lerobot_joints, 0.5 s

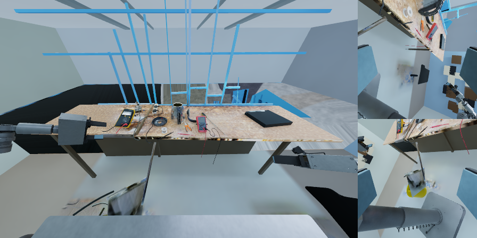R joints 85 22 49 112 19 44 -85, 315 -408 278, 43 77 -47, 42 -63 -66, 82. L joints -75 23 111 -104 -16 -43 -143, 478 414 297, 47 -74 -47, 13 -47 87, 82. Torso joints 267. Base. Head 0 34. Camera 67 -1 650, 83 0 -56, 0 -100 0
{"right_j1.pos": 85.3, "right_j2.pos": 22.4, "right_j3.pos": 49.3, "right_j4.pos": 112.3, "right_j5.pos": 19.0, "right_j6.pos": 43.8, "right_j7.pos": -85.5, "right_grip.pos": 100, "left_j1.pos": -75.1, "left_j2.pos": 22.6, "left_j3.pos": 110.7, "left_j4.pos": -104.2, "left_j5.pos": -15.7, "left_j6.pos": -42.8, "left_j7.pos": -143.3, "left_grip.pos": 100, "t1.pos": 267.1, "forward.pos": 0.0, "left.pos": 0.0, "turn_left.pos": 0.0, "pan.pos": 0.0, "tilt.pos": 33.7}

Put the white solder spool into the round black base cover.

{"right_j1.pos": 85.3, "right_j2.pos": 22.4, "right_j3.pos": 49.3, "right_j4.pos": 112.3, "right_j5.pos": 19.0, "right_j6.pos": 43.8, "right_j7.pos": -85.5, "right_grip.pos": 100, "left_j1.pos": -75.1, "left_j2.pos": 22.6, "left_j3.pos": 110.7, "left_j4.pos": -104.2, "left_j5.pos": -15.7, "left_j6.pos": -42.8, "left_j7.pos": -143.3, "left_grip.pos": 100, "t1.pos": 267.1, "forward.pos": 23.6, "left.pos": -6.0, "turn_left.pos": 0.5, "pan.pos": 0.0, "tilt.pos": 33.7}
